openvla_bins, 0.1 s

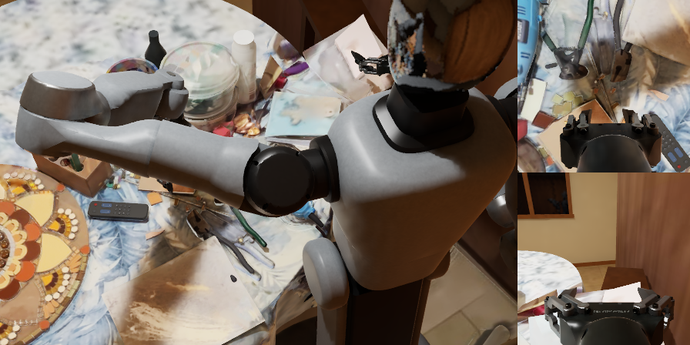R 273 -317 1690, -45 -56 70, 89 -37 27, 102. L -181 27 1572, 4 59 80, -65 63 -43, 55. Camera 1363, 0 -57 -82

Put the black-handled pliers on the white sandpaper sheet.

128 128 128 128 128 128 255 132 139 120 130 132 141 135
